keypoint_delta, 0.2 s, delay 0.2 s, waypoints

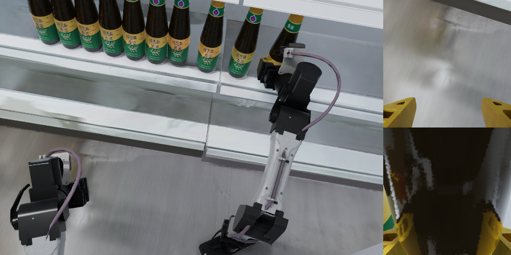R 302 622 638, -3 18 98, 100 0 3, 60. L -250 802 310, -13 82 55, 98 1 21, 60. Camera 1108, 8 84 54, 100 -10 0

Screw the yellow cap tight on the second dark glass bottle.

R500502508534500501455501500 L501499501503501500494501498
